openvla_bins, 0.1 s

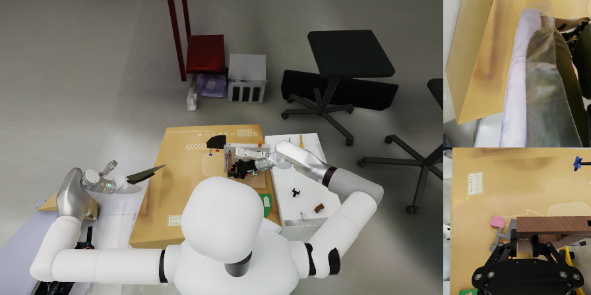R 45 110 1217, -80 30 53, 6 -83 56, 18. L -390 210 1240, 48 31 82, 82 -48 -30, 70. Camera 1250, -1 -56 -83

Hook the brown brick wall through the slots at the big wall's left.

128 127 130 128 128 128 0 128 128 128 128 128 128 255
